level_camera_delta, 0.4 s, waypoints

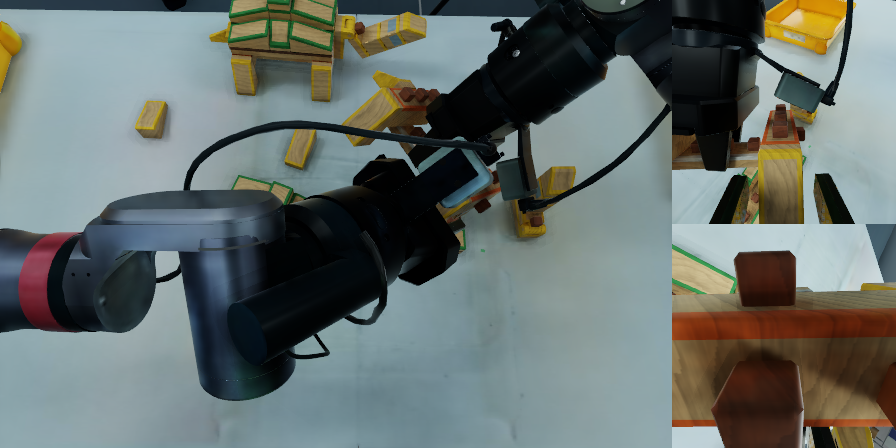R 118 462 228, -59 77 -25, -67 -64 -38, 31. L 106 408 141, 69 59 42, 51 3 -86, 47. Camera 623, 1 96 29, 100 -1 0

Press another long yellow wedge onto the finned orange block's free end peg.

R500500500500500500469 L355517565475464512501
